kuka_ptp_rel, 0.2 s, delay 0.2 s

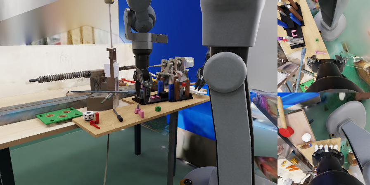R joints -150 -1 47 130 -141 11 -11, 155 -215 45, 28 41 -87, -82 58 0, 20. L joints 134 36 -62 -125 2 21 45, 267 231 80, 0 0 -100, -69 73 1, 103. Camera -71 926 307, 44 -86 -25, -89 -45 0

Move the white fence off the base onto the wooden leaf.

R: PTP_REL {A1 0.30, A2 -2.88, A3 -1.75, A4 -0.74, A5 1.69, A6 -1.89, A7 -2.14}
R: GRIP(0.0)
